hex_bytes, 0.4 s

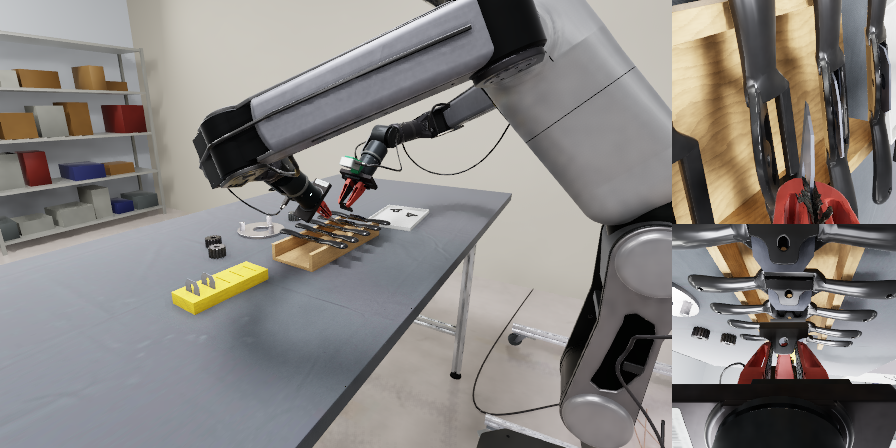R 28 243 973, -52 69 -50, 76 10 -65, 23. L -21 263 913, 46 63 62, 52 -76 39, 1. Camera 353, 0 30 95, 100 0 0

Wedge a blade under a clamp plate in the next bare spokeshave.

7FB801806800800800F4D8008037FB800800800FFF
